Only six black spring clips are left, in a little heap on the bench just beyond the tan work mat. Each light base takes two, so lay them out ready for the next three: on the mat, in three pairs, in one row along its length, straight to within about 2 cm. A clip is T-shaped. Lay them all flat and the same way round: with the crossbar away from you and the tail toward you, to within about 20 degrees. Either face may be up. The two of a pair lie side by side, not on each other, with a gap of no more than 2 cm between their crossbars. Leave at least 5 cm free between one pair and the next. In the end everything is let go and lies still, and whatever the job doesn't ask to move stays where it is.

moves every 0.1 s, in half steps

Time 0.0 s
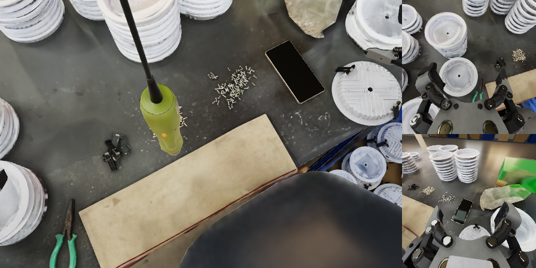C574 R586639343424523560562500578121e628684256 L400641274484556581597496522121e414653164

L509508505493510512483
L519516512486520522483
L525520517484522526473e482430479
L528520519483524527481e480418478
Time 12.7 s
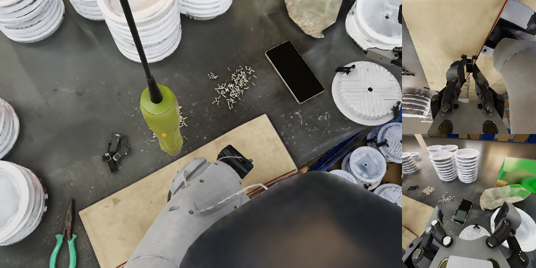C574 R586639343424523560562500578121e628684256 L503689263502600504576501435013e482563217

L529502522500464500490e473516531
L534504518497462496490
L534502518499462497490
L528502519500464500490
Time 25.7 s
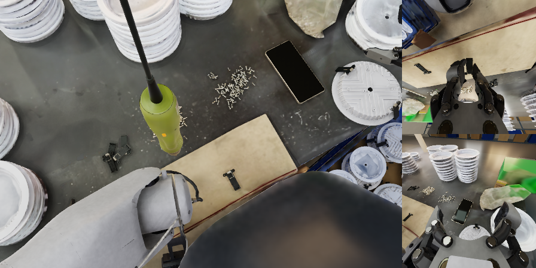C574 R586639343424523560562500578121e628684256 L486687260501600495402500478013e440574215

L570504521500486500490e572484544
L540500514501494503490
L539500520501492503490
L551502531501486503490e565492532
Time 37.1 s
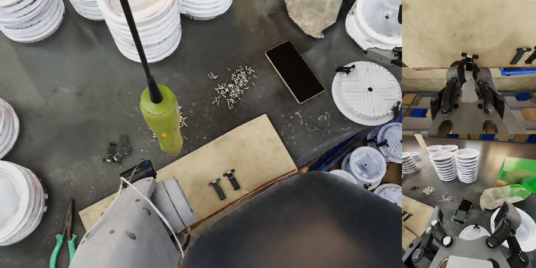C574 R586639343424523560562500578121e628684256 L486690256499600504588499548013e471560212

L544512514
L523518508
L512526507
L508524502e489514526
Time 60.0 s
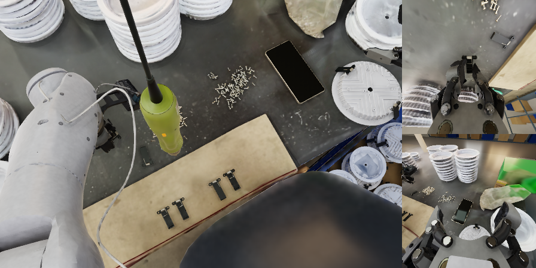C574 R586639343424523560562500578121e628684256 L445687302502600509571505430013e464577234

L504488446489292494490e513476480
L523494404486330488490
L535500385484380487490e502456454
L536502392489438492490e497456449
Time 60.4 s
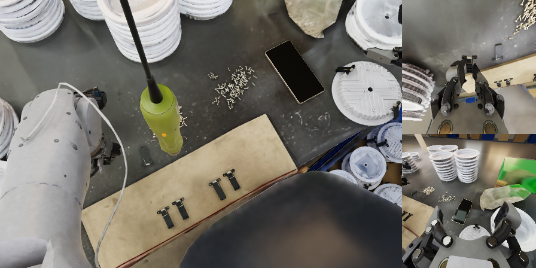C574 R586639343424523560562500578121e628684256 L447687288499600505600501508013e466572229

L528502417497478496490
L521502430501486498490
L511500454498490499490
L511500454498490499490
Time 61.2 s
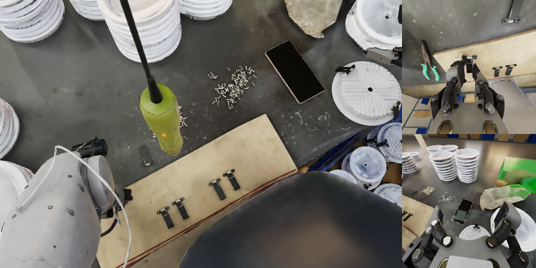C574 R586639343424523560562500578121e628684256 L454688263499600505596500527013e466562214

L515504442500486500490
L518504426498484499490
L511502454500490500490
L511506454500488500490e488492471
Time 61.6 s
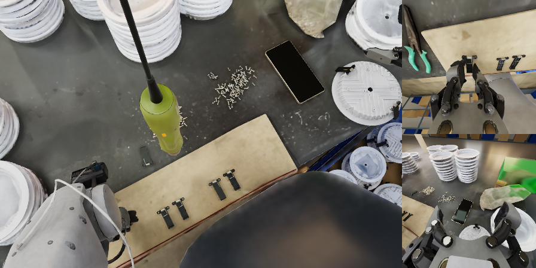C574 R586639343424523560562500578121e628684256 L457689253499600504594499535013e467559208

L512512447500484500490e484492469
L516512448498486499490
L510518469500486500490
L504524484500486500490
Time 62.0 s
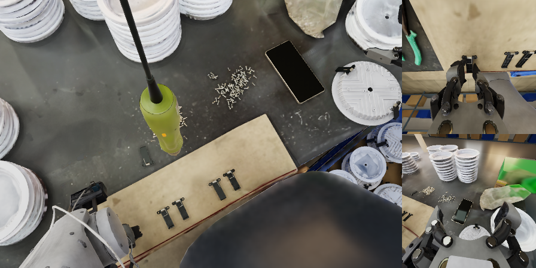C574 R586639343424523560562500578121e628684256 L459692245498600505589499545013e466558204

L502524488498492499490
L499518493
L499512497498500499514
L501506498500500500509
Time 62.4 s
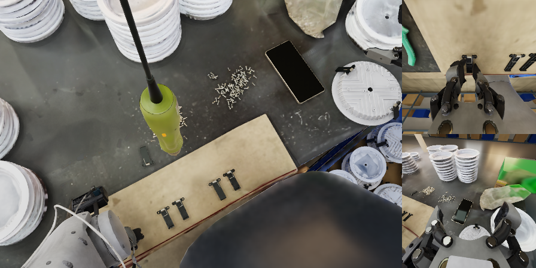C574 R586639343424523560562500578121e628684256 L460695243499600504588499548018e464559207

L500482500500500500506
L501460498
L498468504
L497488505e492498485
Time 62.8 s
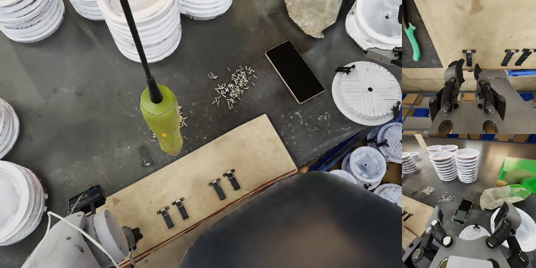C574 R586639343424523560562500578121e628684256 L460690243499600504588499548021e466558202

Le488500496
hold
hold
hold
L502500530
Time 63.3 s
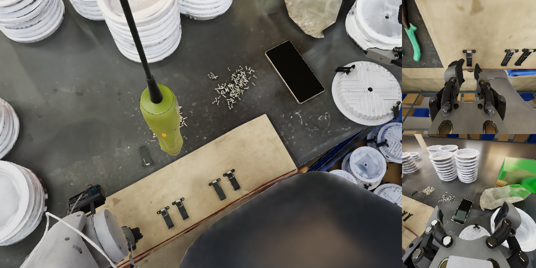C574 R586639343424523560562500578121e628684256 L460690244499600504588499548021e465558203

L505498559499502502500
L507498556
L508500554500504500500
L508500563
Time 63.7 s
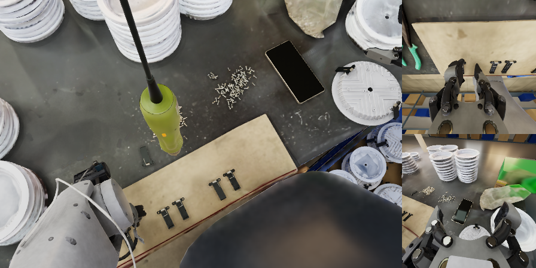C574 R586639343424523560562500578121e628684256 L461690254498600504589500546021e465560209

L508500558500504500500
L510500559e487518534
L509500565500504500500e485522537
L508500545
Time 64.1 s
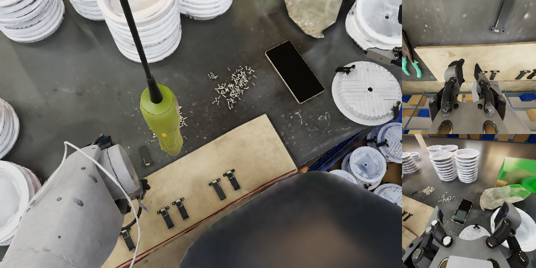C574 R586639343424523560562500578121e628684256 L463689268499600505590499544021e464564217

L505500539
L506500548499504502500
L508498558
L507500551500506500500
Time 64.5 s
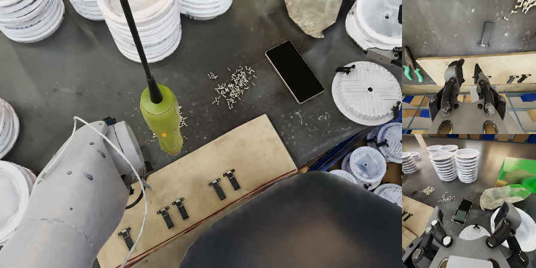C574 R586639343424523560562500578121e628684256 L464689278498600504591500542021e464567222

L506500544e491520527
L506500539500504500500e490520524
L507500538499504497500
L505500534500504500500
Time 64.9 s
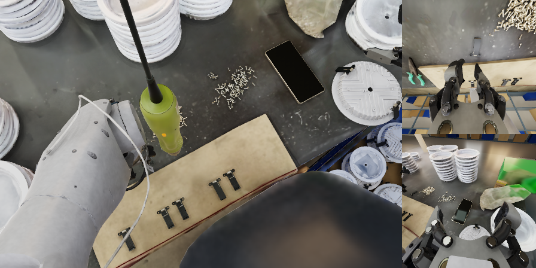C574 R586639343424523560562500578121e628684256 L465689285499600504592500539021e463571227

L503502520
L503502515500504500500
L502500517
L503500515
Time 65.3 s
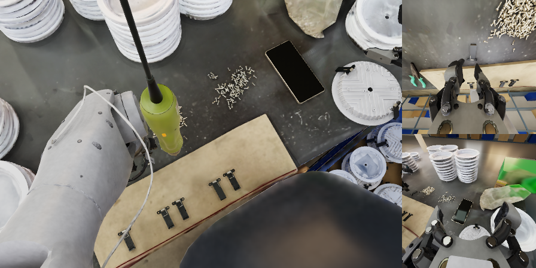C574 R586639343424523560562500578121e628684256 L465689290498600505593500537021e464573229

L502500513500504500500
L502500513
L502500513
L503502508e488508505
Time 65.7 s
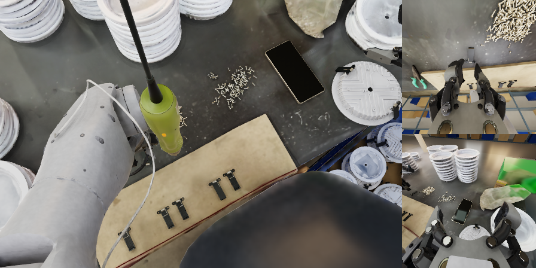C574 R586639343424523560562500578121e628684256 L465689292499600505593500536021e464574231

L503502508498504499500e486508504
L504500509
L502500513500504500500
L501500507
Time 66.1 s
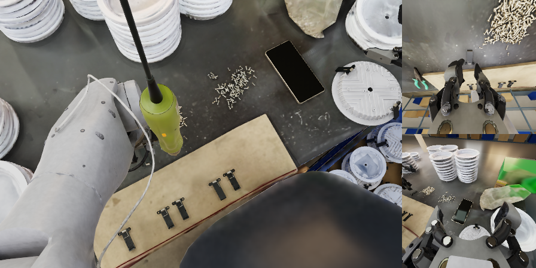C574 R586639343424523560562500578121e628684256 L466689294499600504594500534021e463576232

hold
hold
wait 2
L501520498
L501540498
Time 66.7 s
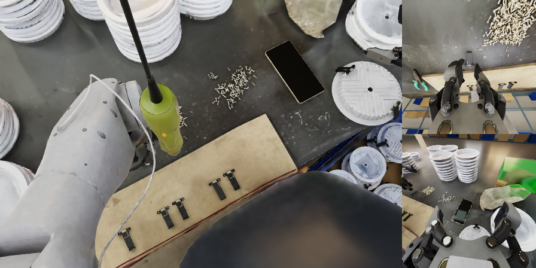C574 R586639343424523560562500578121e628684256 L466691295498600505594500533021e463577233

L500544496
L500538496e480520512
L501526498e480516508
L503518499
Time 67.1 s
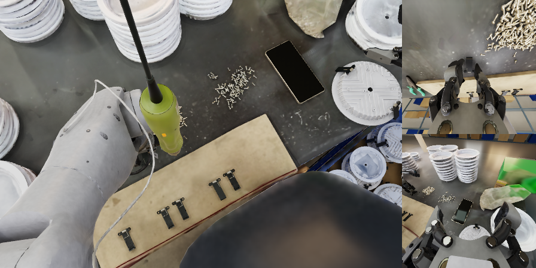C574 R586639343424523560562500578121e628684256 L466698294499600504594500533021e460580235

L499512502
L497510501
L497504501501498498479
L497502501500498500479
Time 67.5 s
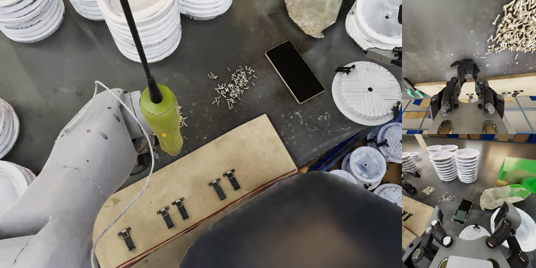C574 R586639343424523560562500578121e628684256 L466699294499600504594499533013e460581236

L497500501502498501488
L498500499502500501488
L498500499500500500488
L498488499
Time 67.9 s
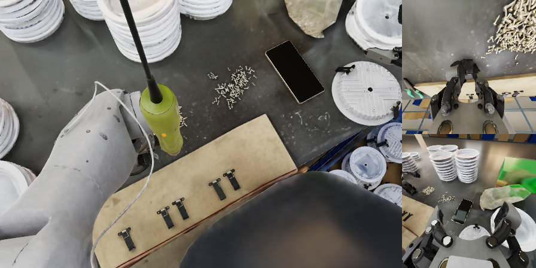C574 R586639343424523560562500578121e628684256 L466699294499600504594500533013e460581236

L500478500
L502462496
L508452489
L514446478
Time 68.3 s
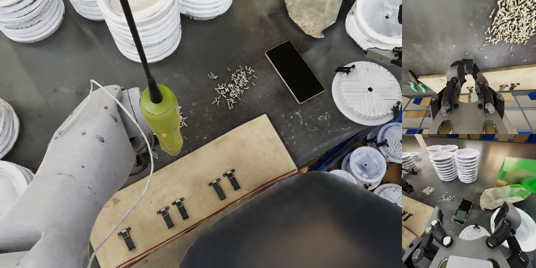C574 R586639343424523560562500578121e628684256 L467692292499600504594500533013e460577232

L520446470e493462458
L512468481e489478474
L506488497
hold
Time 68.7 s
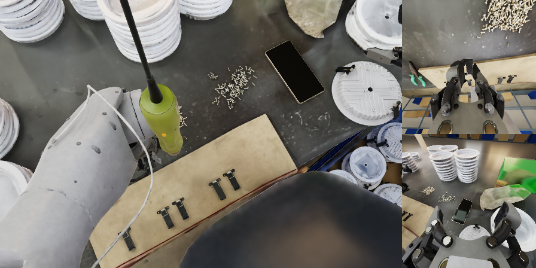C574 R586639343424523560562500578121e628684256 L469686289499600504594499533013e459572227

hold
L489500469500508500490
L479502441500518500490
L477502441500518500490
L478500443500516500490
